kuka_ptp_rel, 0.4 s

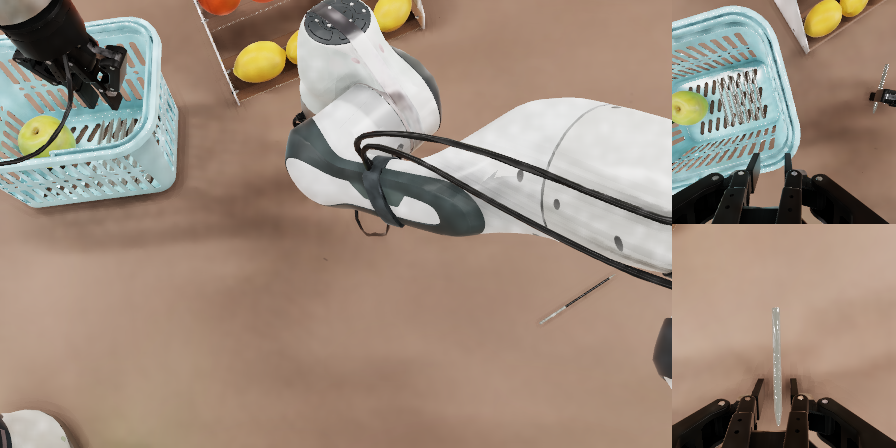R joints 64 65 -16 -58 21 129 63, 457 140 15, 4 13 -99, -28 -95 -14, 29. L joints -6 -15 -12 -140 -4 125 -8, 428 402 253, 0 0 -100, -11 -99 0, 30. Camera 7 -2 851, 39 14 -91, 8 -99 -12

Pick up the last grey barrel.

R: PTP_REL {A1 -0.01, A2 0.05, A3 -0.03, A4 0.06, A5 0.05, A6 0.04, A7 -0.05}
R: GRIP(26.1)
L: PTP_REL {A1 -0.10, A2 0.07, A3 0.00, A4 0.10, A5 0.04, A6 -0.09, A7 -0.08}
L: GRIP(30.1)
